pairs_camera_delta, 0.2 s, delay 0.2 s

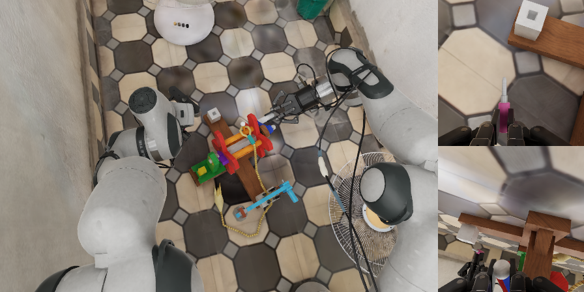R 182 -106 993, -85 43 31, 46 89 3, 20. L -139 -54 973, 11 14 98, 74 64 -18, 13. Camera 1003, 8 -29 -95

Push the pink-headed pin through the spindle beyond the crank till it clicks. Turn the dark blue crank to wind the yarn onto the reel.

R: position x=-4 y=+1 z=-1 rotation rx=-0.3 ry=-0.3 rz=+0.0 grip=-20 | L: position x=+18 y=-20 z=-69 rotation rx=-5.0 ry=-1.4 rz=-8.9 grip=-13
